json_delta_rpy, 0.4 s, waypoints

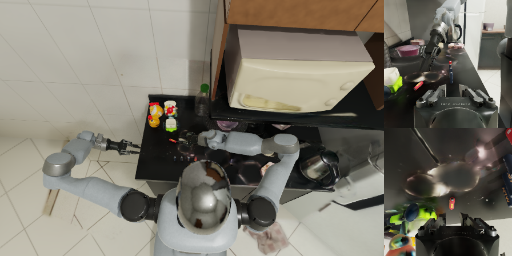R 474 120 59, 25 73 -64, -94 33 0, 28. L 359 337 123, 0 -95 -30, -100 0 0, 28. Camera -113 34 1262, 49 1 -87, 6 -100 2

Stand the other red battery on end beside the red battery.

{"right": {"position": {"x": 12.7, "y": 37.5, "z": -47.9}, "rotation": {"roll": 4.5, "pitch": -1.2, "yaw": -1.0}}, "left": {"position": {"x": 0.2, "y": 0.0, "z": 0.1}}}
